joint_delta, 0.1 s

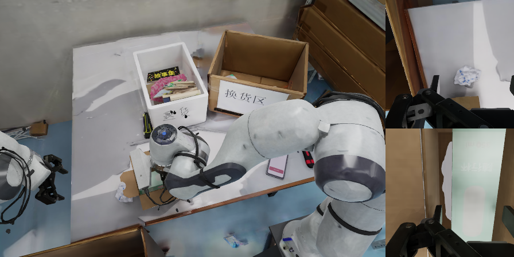R joints 40 13 14 -129 -7 148 143, 345 77 140, 8 10 -99, 99 7 9, 76. L joints -21 -32 30 -155 7 125 97, 359 409 234, -2 -16 -99, 99 -12 0, 88. Camera -38 62 1032, 53 -15 -84, -27 -96 0

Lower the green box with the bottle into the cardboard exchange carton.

R497421497372487682518512 L500500500500500500500501
